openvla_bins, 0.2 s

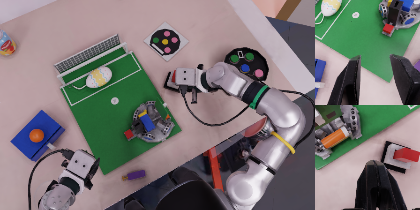R 77 -50 869, -57 17 80, 3 -97 23, 0. L -178 140 746, 26 -45 85, 88 48 -1, 35. Camera 915, 0 -32 -95

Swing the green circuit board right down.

125 137 121 129 149 106 0 129 125 128 133 139 102 99
